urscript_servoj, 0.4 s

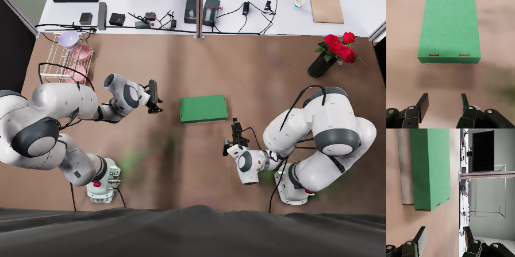R joints 36 18 45 -161 -108 94 79, 269 -200 120, 96 15 -25, 24 3 97, 58. L joints -46 -6 5 -153 -67 159 104, 352 215 143, 6 -50 -86, -99 -13 0, 50. Camera -147 4 1219, 32 2 -95, 3 -100 -1
servoj([0.6209, 0.3149, 0.7901, -2.8023, -1.8817, 1.6491, 1.3872]) # right
rq_move(87) # right
servoj([-0.8063, -0.1023, 0.0943, -2.6788, -1.1760, 2.7749, 1.8203]) # left
rq_move(109) # left

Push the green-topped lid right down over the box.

servoj([-0.8069, -0.0862, 0.0933, -2.6658, -1.1757, 2.7807, 1.8199]) # left
